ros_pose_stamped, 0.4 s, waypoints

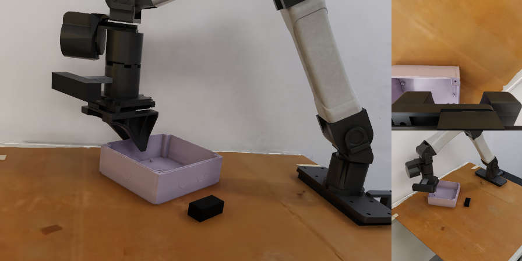R 350 -132 44, -2 0 -100, 55 -83 -1, 30. Camera 448 497 257, -30 -92 -27, -95 27 14
pose: {position: {x: 0.3501, y: -0.1321, z: 0.0443}, orientation: {x: -0.957, y: -0.289, z: 0.009, w: 0.005}}
gripper: {position: 0.0299}

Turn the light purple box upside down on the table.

pose: {position: {x: 0.3479, y: -0.1336, z: 0.0287}, orientation: {x: -0.958, y: -0.287, z: 0.010, w: 0.005}}
gripper: {position: 0.0315}
